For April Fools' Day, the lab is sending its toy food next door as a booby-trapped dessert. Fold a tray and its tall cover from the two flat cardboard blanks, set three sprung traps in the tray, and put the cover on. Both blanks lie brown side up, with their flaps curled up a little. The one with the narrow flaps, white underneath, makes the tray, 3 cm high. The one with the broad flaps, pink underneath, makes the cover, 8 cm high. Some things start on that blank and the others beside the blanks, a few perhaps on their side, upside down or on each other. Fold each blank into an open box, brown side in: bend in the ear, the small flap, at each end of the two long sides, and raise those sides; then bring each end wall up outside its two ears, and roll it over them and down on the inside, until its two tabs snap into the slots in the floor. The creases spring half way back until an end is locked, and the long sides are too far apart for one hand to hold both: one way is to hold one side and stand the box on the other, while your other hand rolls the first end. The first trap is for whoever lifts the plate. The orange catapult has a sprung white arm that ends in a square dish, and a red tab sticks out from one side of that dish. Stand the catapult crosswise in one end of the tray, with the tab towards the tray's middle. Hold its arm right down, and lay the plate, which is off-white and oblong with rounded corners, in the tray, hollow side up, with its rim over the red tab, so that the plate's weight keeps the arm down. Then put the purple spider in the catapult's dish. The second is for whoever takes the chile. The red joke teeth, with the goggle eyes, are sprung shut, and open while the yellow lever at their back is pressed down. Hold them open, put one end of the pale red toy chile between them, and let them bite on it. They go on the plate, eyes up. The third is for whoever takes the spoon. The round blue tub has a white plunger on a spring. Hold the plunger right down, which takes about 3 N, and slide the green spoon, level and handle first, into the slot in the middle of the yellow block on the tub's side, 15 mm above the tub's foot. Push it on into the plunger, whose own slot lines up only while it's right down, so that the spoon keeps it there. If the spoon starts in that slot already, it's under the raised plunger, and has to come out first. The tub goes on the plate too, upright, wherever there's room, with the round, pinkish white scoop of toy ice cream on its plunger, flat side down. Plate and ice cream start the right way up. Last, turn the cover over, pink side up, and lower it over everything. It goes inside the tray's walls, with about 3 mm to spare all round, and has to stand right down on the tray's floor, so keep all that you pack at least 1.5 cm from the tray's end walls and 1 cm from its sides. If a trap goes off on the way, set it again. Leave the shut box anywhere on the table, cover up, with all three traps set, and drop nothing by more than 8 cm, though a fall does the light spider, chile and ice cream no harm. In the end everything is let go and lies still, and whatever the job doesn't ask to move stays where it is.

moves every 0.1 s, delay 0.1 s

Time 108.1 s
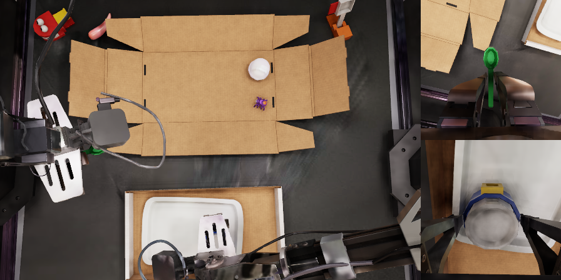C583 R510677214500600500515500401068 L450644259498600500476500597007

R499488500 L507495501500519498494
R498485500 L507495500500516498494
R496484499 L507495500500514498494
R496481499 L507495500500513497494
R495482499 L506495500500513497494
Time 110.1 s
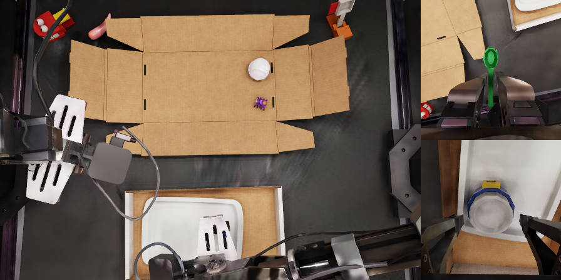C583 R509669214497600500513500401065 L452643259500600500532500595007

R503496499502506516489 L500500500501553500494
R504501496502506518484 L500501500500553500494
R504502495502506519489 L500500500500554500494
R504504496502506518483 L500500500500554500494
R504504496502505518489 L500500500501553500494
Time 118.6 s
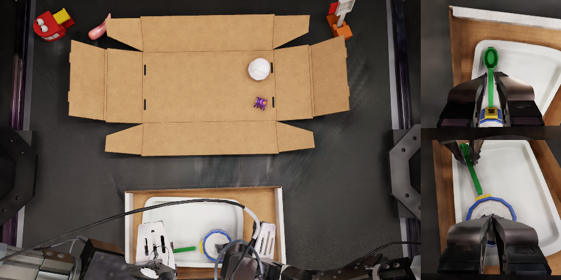C583 R509672214428568514480500402000 L483677210500600500514500401007

R505510501 L511499500
R504510501 L513498500
R504509501 L513498501
R504509501 L510496499
R505510501 L508496499
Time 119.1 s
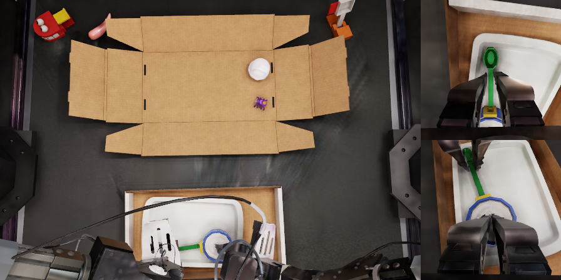C583 R509672214428568514480500402000 L485678211499600500514500401007

R505510501 L508495499
R505510501 L508494498
R504509501 L507495498
R504508500 L507495498
R504509501 L507496499
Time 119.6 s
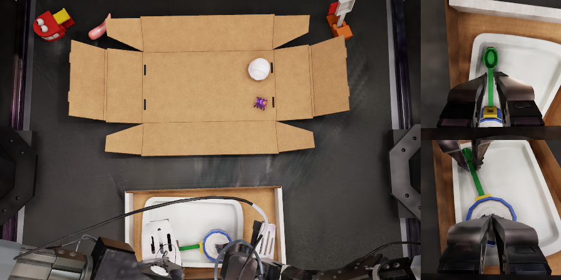C583 R509672214428568515480500402000 L485678211498600500514501401007

R504510500 L507496499
R504509500 L506497500
R505510500 L506497499
R504509500 L506497500
R504509500 L506497499
R504509500 L502496499
R504509500 L498495498
R504509501 L495494498
R504509501 L491493498
R505510501 L491493498
R504510500 L494495498
R505510500 L497498498
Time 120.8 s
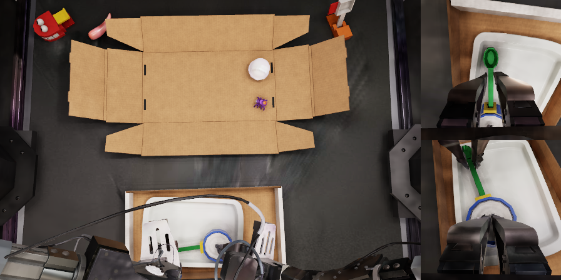C583 R509672214428568515480500402000 L485676211501600499514499401007

R504510501 L499499499
R505510501 L502499499
R504509500 L503500499
R504509500 L505501500
R504509501 L505499500
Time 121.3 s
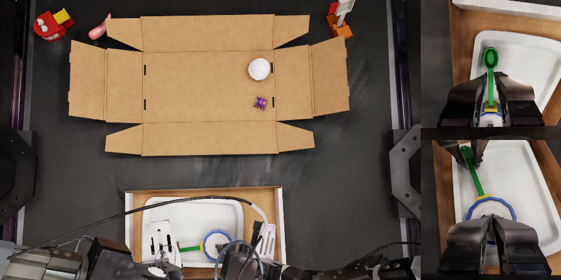C583 R509672214428568515480500402000 L486676211500600500514500401007

R504509501 L502499500
R505510500 L501498499
R504509501
R504510501
R504509501
R504509501
R505510500
R504509501
R504509500
R504509501
R504509501
R504509501
R504510501
R504510500
R504509501
R504509501 L503499500
R505510500 L506500501
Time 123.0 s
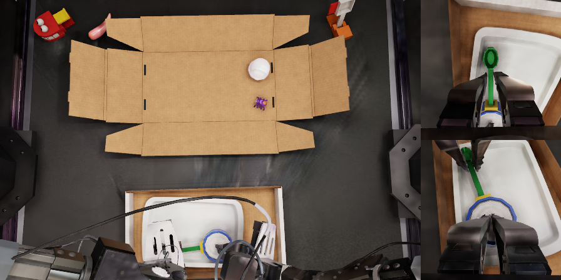C583 R509672214428568515480500402000 L487676211500600500514500401007

R504510501 L509500501
R504509501 L511501502
R505510501 L507500501
R504510500 L506501501
R504510501 L507501502
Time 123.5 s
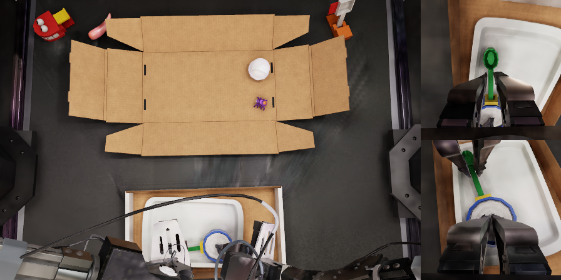C583 R509672214428568515480500402000 L490676211500600500514500401007

R504509500 L507501501
R504509500 L507501501
R504509501 L508500501
R504509500 L506501502
R504509501 L504500501
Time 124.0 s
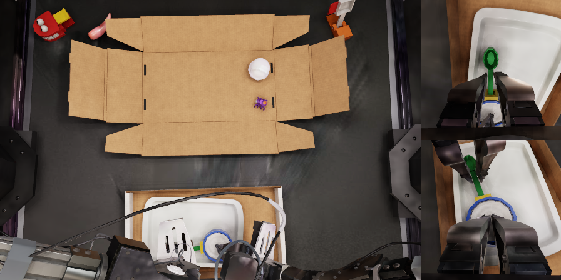C583 R509672214428568515480500402000 L493676211500600500514500401007

R504510501 L502501501
R504510501
R504509501
R504509500
R504509501
R505510500
R504509501
R504509501
R504509501
R506498500
R507486500
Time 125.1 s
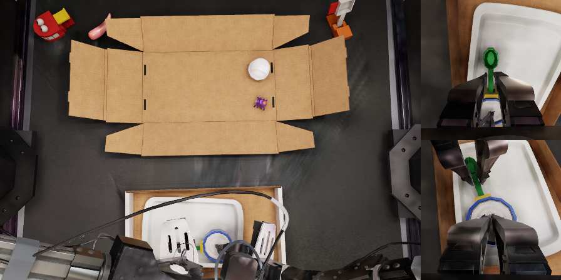C583 R509672214429568515480501402000 L494676212500600500514500401007

R510478505498502498514
R509470511495504498506 L498501500
R508476524492509497506 L499499499
R507485536489513496500 L499498499
R505492537490513497500 L499498499
